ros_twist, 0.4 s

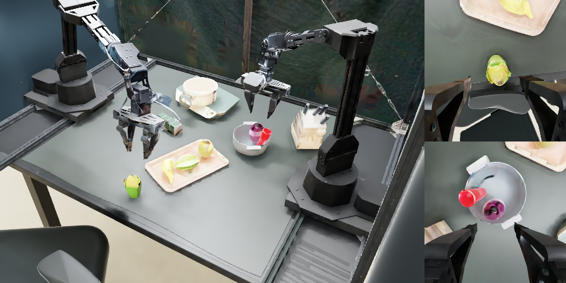R 148 -187 109, -24 1 -97, 1 100 1, 54. L -206 14 122, -25 -7 -97, -8 -99 10, 55. Camera -810 -574 803, 68 40 -62, 51 -86 0

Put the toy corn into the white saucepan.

right_twist: {linear: {x: 0.000, y: 0.001, z: 0.002}, angular: {x: 0.00, y: 0.00, z: 0.01}}
right_gripper: {position: 0.055}
left_twist: {linear: {x: -0.032, y: -0.021, z: -0.032}, angular: {x: 0.16, y: 0.02, z: 0.14}}
left_gripper: {position: 0.055}
